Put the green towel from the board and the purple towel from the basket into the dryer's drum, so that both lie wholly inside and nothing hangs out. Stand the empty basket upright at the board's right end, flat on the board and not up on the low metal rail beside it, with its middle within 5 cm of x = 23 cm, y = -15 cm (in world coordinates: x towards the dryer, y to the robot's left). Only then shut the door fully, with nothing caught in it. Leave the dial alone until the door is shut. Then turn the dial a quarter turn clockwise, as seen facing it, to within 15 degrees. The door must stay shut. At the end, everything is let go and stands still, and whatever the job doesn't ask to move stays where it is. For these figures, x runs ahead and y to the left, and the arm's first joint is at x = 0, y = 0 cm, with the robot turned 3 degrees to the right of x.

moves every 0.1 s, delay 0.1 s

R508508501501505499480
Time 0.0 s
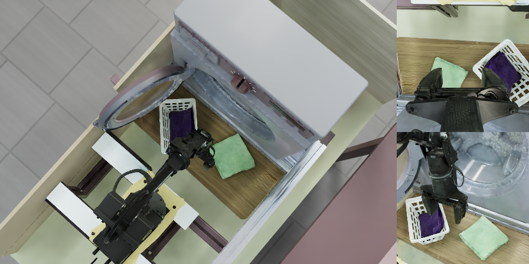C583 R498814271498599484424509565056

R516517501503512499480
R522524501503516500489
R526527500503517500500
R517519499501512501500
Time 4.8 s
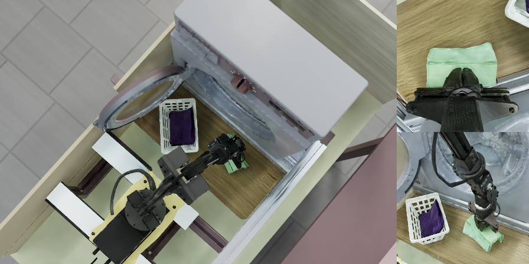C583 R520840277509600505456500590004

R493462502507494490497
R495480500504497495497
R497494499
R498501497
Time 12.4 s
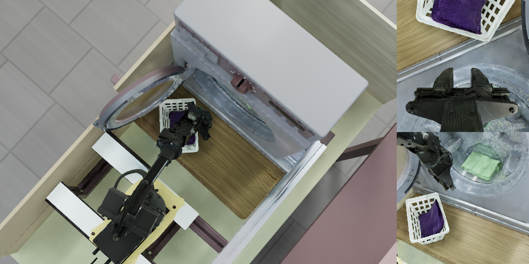C583 R501815297524593529458483589026

R477515494493514508500
R477516494493514507500
R477520495493511504500
R479521497493508502500
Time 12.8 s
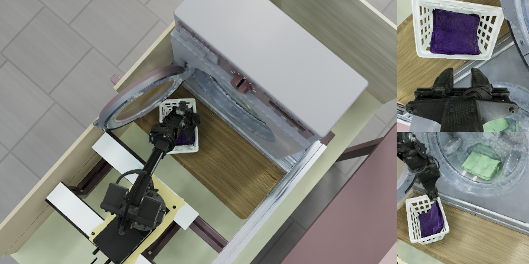C583 R491821296518597517484486598026

R482520497493505502500
R488515498495503501500
R491512499497501500500
R493511499
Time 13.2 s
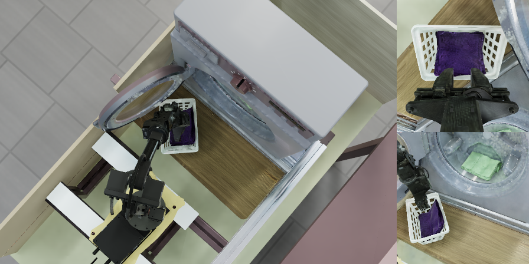C583 R486828296516598508493493600026

R494509500499500500500
R495508499
R495507500498500500500
R496507499
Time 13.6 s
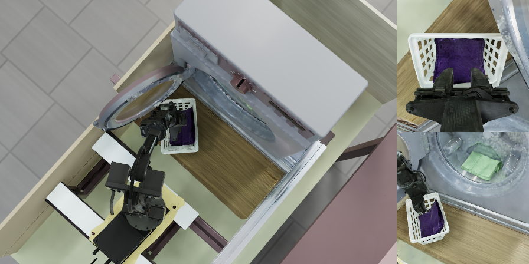C583 R483832296516599506495495600026

R496507499
R496506500499500499500
R497505500
R498503500
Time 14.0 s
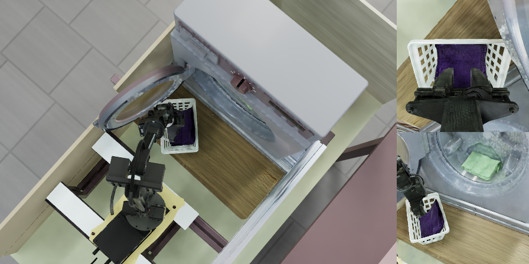C583 R482834296517599503495497600026

R499501500
hold
hold
R501511500
R503521500
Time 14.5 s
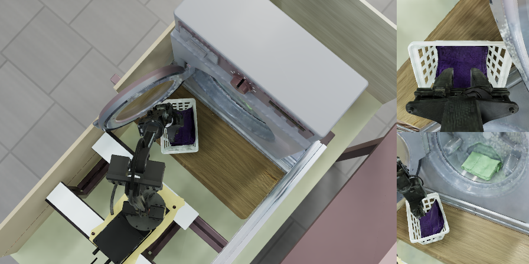C583 R482835296517598504495497600026

R502517498
R502515498
R502515499
R502516498
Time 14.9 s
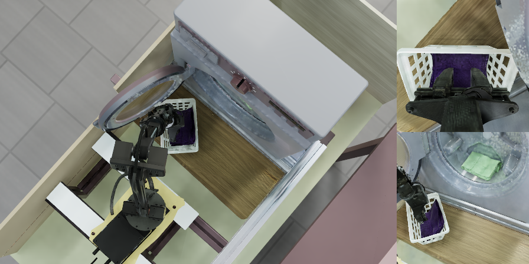C583 R482842296517598504493497600026

R503512499
R502510499
R502508500
R502507500
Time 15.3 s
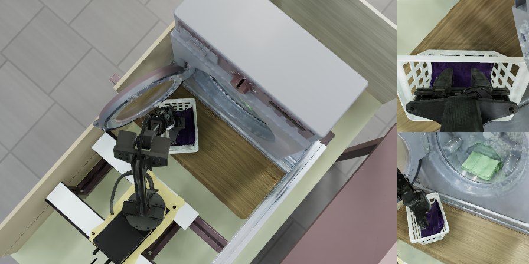C583 R482847296517599503493498600026

R502506501
R502506501
R502507500
R502505500
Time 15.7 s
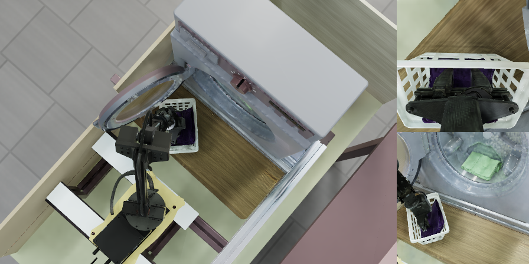C583 R483850296517599503493498600026

R502502500
hold
hold
hold
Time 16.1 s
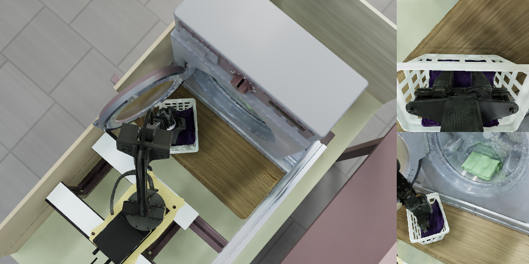C583 R483851296517599503493498600026

hold
hold
hold
hold
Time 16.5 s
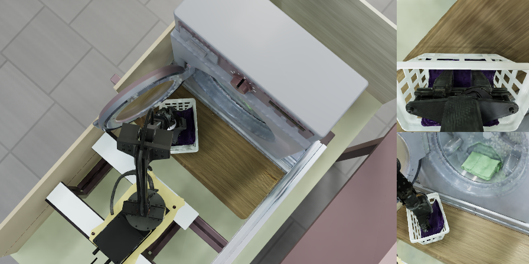C583 R483851296517599503494498600026

hold
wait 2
R500500500500500500475
R500500500500500500475
R500500500500500500488
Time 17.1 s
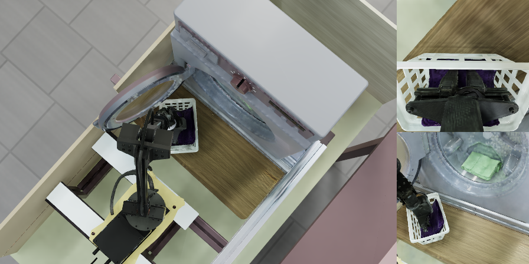C583 R483851296517599503494498600009

hold
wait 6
R498490500
R496479499
R495473499
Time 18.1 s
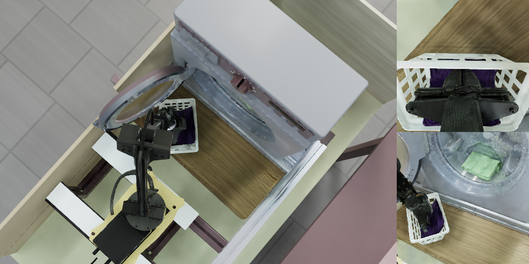C583 R483849296516599503494499600005

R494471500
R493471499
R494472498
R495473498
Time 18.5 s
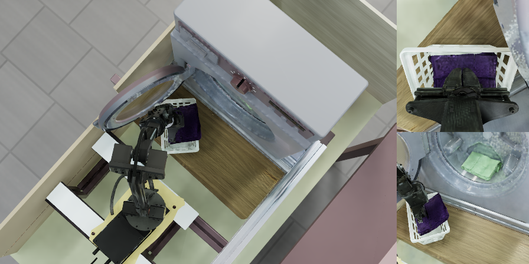C583 R482838296517598503495498600002

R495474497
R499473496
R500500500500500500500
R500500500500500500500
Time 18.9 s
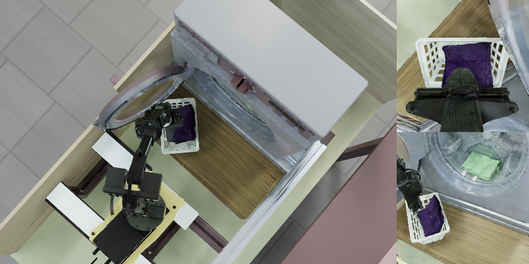C583 R481829295517598504494497600000

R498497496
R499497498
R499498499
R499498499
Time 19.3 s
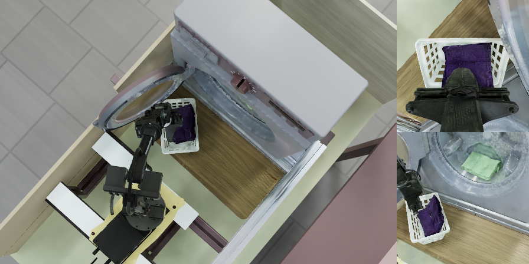C583 R481830295518598502494499600000

R499498499
R501510501500493500526
R504522505501488501526
R505530504500490501518
R506531499498496500500
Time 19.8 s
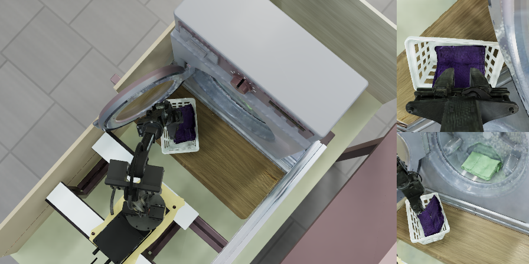C583 R482834298517598508483495598025

R503523499498498500500
R502519499
R501517500
R501516499
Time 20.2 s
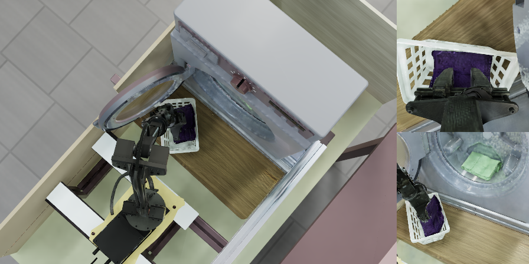C583 R483843297517598506479497598026

R501512501
R501510501
R501509501
R501508500
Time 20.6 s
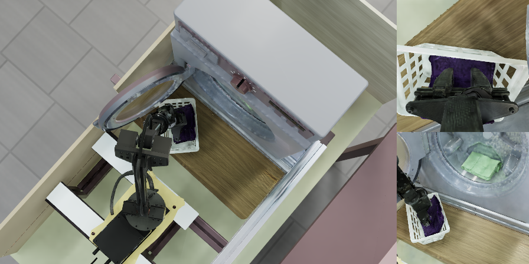C583 R483847297517598506479498598026

R501508500
R501508501
R500508500
R500505500
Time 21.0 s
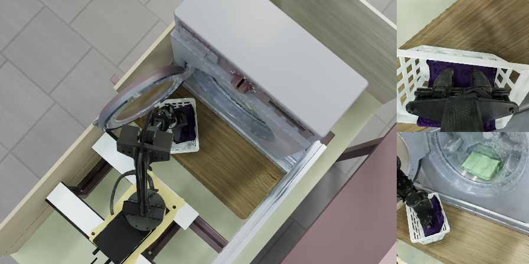C583 R484850298517598506479498598026

R500503500
hold
hold
hold
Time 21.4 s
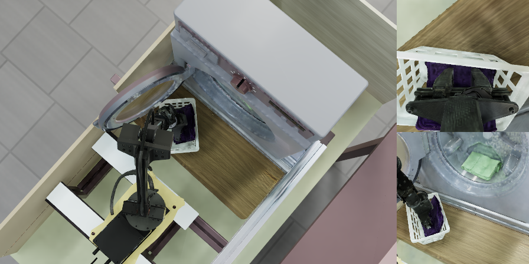C583 R484850298517598506480498598026

hold
hold
hold
hold
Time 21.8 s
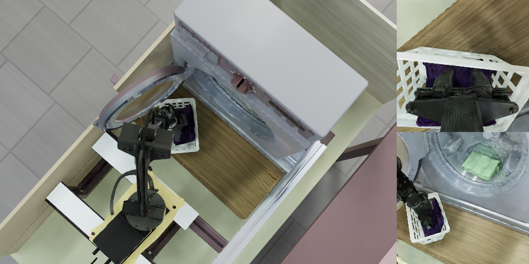C583 R484851298517598506480498598026

hold
hold
hold
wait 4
R500500500500500500475
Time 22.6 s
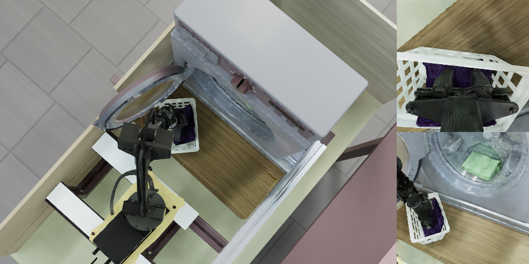C583 R484851298517598506480498598026

R500500500500500500475
R500500500500500500488
hold
hold
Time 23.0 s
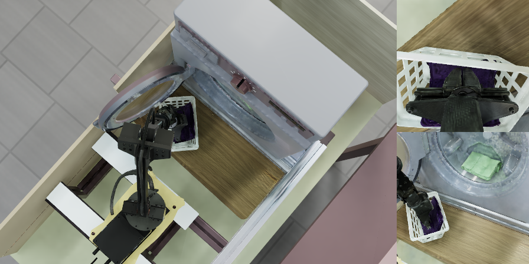C583 R484851298516598505480498598004

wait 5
R498490498
R496480496
R495476495
R495475495
R495476495
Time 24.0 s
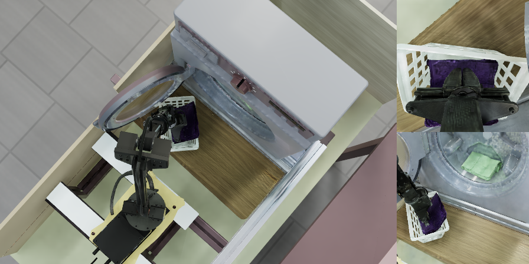C583 R483845297516598505481498598004

R495476495
R495476495
R495477495
R496477495
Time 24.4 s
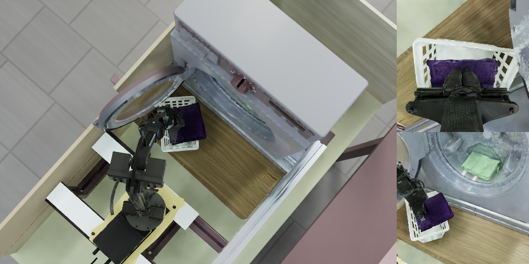C583 R482836295517598505481498598004

R498477495
R501475494
R503473494
R506473495
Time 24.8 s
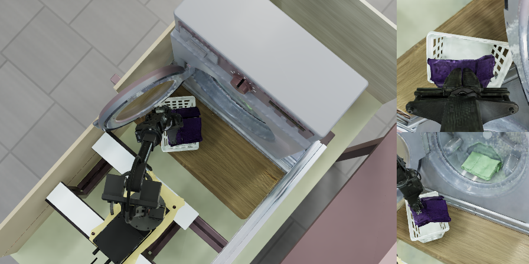C583 R482828293517598505479499598004

R508473495
R505483497
R501492500
R499497500
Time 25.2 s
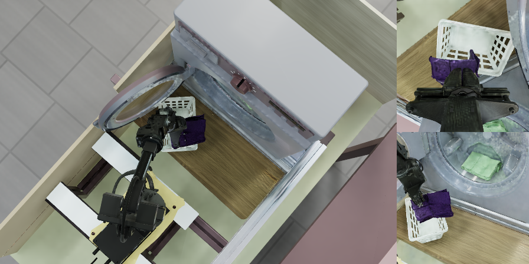C583 R484819291518598505479499598004

R499497500
R499498499
R499498499
R499498500
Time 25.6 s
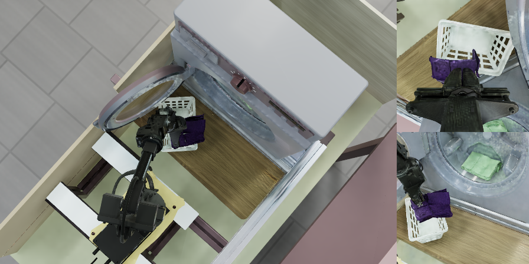C583 R484819291517598505480499598004

hold
hold
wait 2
R505497501505506500497
R509495502510512500497
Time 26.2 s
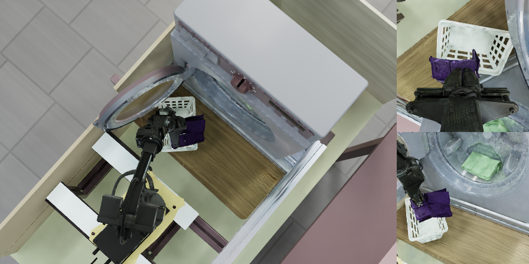C583 R484818291517598506480498598004

R511494502513515500497
R512494501513516500497
R512494501512516500497
R512495501512515500497
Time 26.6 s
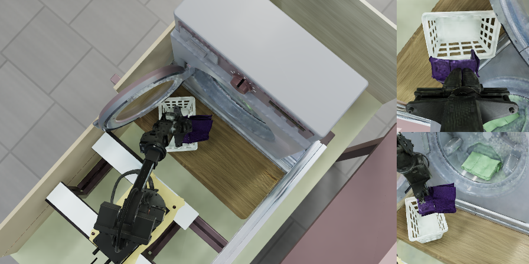C583 R488815293520596519500480598004

R511495500513514501497
R512494500513515501497
R513494500513515501497
R512494501513514501497
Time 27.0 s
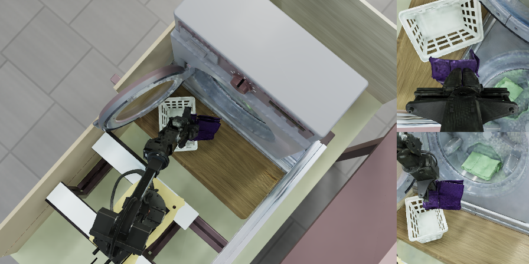C583 R492813294523592531518465592004

R513494501513515501497
R514494503513514501497
R517495506513514501497
R519495508514514502497
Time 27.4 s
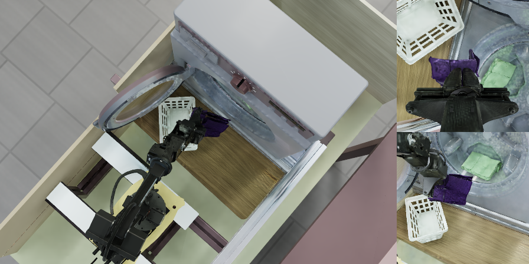C583 R498809297530584545537447576004

R524497514512513502497
R528499520509511501497
R522501518506508501497
R521503519504506501497
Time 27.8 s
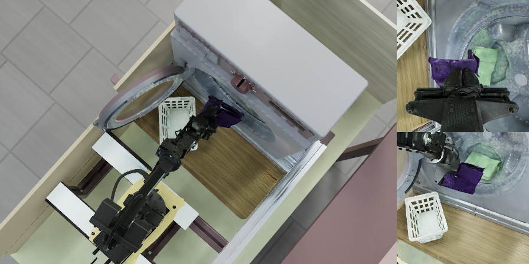C583 R507806303536577553549436559004

R524504524503505501497
R526504527503505502497
R516504516502503501497
R516506515501502500497
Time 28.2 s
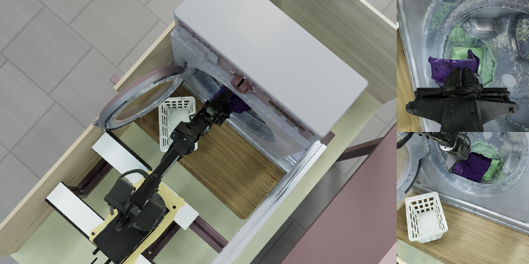C583 R515806312538574555554434552004

R519507519501502500497
R519507519501502501497
R515507515
R513507512
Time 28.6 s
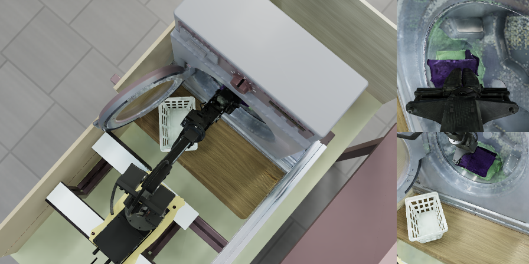C583 R522807320539573556555432549004

R510507509499501500497
R508507507
R506507506
R506506505
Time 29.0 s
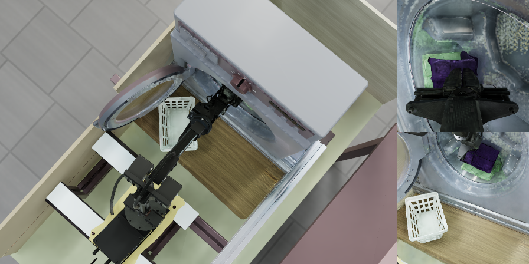C583 R525807324540572556556432547004

R505506505
R505506505500501501497
R505506504
R505505504
